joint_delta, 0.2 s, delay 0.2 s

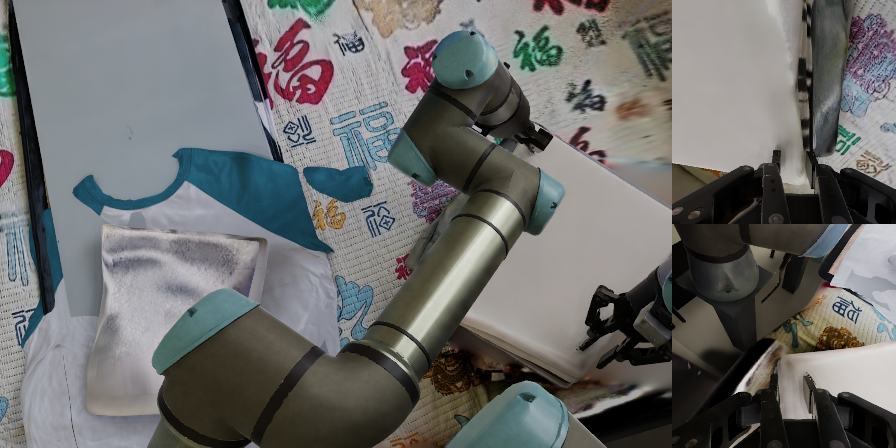R joints 25 -98 125 -89 -86 -8, 247 -409 170, -14 47 -87, 85 51 14, 29. L joints 37 -41 53 -126 -108 3, 587 -428 203, -1 -48 -88, 85 46 -26, 29. Camera 91 35 1300, 37 -11 -92, -29 -96 0

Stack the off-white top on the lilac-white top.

R500500498503500501498 L499500500499500499498
